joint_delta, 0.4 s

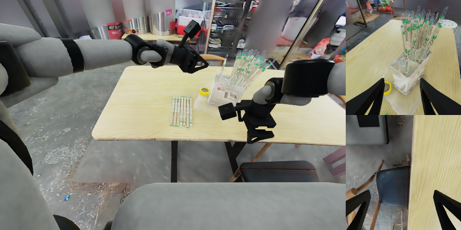R joints -84 72 -88 -135 11 52 -56, 356 -192 84, 3 -2 -100, 100 -2 3, 89. L joints -72 41 -69 -93 69 6 -27, 572 -55 218, 32 -89 -34, -94 -33 -2, 49. Torso joints 480. Base. Camera 64 58 458, 69 -1 -72, 0 -100 0

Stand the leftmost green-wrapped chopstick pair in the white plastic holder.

R500500500500500500500499 L498500498498502500497501 B500500500
